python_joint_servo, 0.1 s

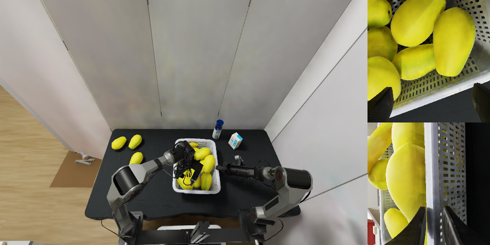R joints -8 95 -22 95 53 -79, 260 -166 104, 38 77 -52, -3 -55 -83, 14. L joints -53 102 -80 5 70 66, 231 39 171, 8 1 -100, -87 49 -7, 81. Camera -125 70 977, 64 -3 -76, -2 -100 3
right.servo_j([-0.146, 1.655, -0.376, 1.660, 0.928, -1.384])
right.gripper.move(0.014)
left.servo_j([-0.919, 1.780, -1.396, 0.091, 1.226, 1.148])
left.gripper.move(0.081)

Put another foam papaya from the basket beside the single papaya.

right.servo_j([-0.148, 1.654, -0.374, 1.658, 0.918, -1.375])
right.gripper.move(0.005)
left.servo_j([-0.977, 1.801, -1.403, 0.115, 1.228, 1.145])
left.gripper.move(0.082)
